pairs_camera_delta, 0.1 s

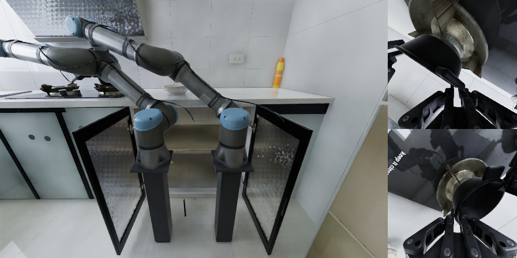R -559 -377 989, -1 57 82, -73 -57 38, 13. L -705 -396 1026, 18 4 98, -84 52 13, 14. Camera 146, -1 -93 -38

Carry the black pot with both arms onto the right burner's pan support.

R: position x=-2 y=+3 z=+0 rotation rx=+0.1 ry=-0.2 rz=+0.4 grip=-12 | L: position x=+0 y=+3 z=+0 rotation rx=+0.1 ry=-0.1 rz=+0.2 grip=-14
